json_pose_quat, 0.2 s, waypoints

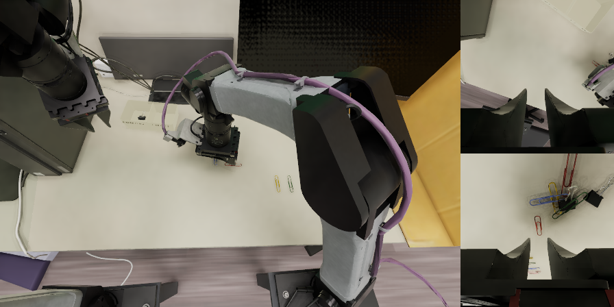R 321 -52 40, -1 -1 -100, 98 -21 -1, 26. L 320 215 213, 36 15 -92, 38 -93 -1, 27. Camera 57 -5 544, 48 -8 -87, -7 -100 5
{"right": {"position": [0.321, -0.052, 0.040], "rotation": [0.001, -0.777, -0.630, 0.006], "gripper": 0.026}, "left": {"position": [0.320, 0.215, 0.213], "rotation": [0.043, -0.962, -0.187, -0.193], "gripper": 0.027}}

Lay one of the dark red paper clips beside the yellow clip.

{"right": {"position": [0.319, -0.049, 0.028], "rotation": [-0.001, -0.743, -0.669, 0.011], "gripper": 0.027}, "left": {"position": [0.321, 0.215, 0.213], "gripper": 0.026}}
